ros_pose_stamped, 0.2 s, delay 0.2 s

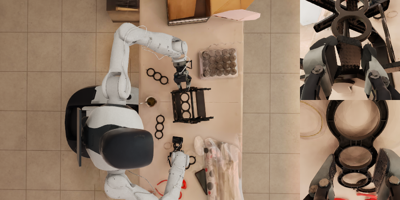R 341 -177 31, -1 -1 -100, 99 -10 -1, 53. L 364 244 292, 19 -95 -25, -94 -10 -34, 30. Camera 199 180 2010, -2 0 -100, 100 1 -2
right_pose: {position: {x: 0.3411, y: -0.1767, z: 0.0307}, orientation: {x: 0.742, y: 0.671, z: -0.007, w: 0.002}}
right_gripper: {position: 0.0528}
left_pose: {position: {x: 0.3638, y: 0.2436, z: 0.2920}, orientation: {x: 0.514, y: -0.601, z: 0.534, w: 0.297}}
left_gripper: {position: 0.0297}

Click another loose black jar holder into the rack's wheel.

right_pose: {position: {x: 0.3592, y: -0.1490, z: 0.1371}, orientation: {x: 0.731, y: 0.682, z: 0.014, w: 0.013}}
right_gripper: {position: 0.0120}
left_pose: {position: {x: 0.3365, y: 0.2416, z: 0.2735}, orientation: {x: 0.430, y: -0.650, z: 0.594, w: 0.198}}
left_gripper: {position: 0.0194}
